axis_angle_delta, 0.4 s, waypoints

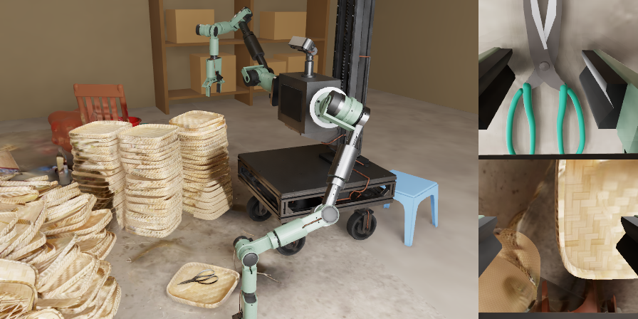R 250 -501 644, 0 -12 -99, 85 53 -6, 74. L 474 612 15, 0 -1 -100, -19 -98 1, 46. Camera 895 1678 1094, -32 -88 -34, -94 34 0

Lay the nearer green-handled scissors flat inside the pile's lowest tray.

right position: -0.2 -0.1 -0.2; rotation: -0.63 0.73 0.25 0.4; gripper: 7.5
left position: -0.1 0.1 0.0; rotation: 0.13 0.16 0.98 0.4; gripper: 0.2
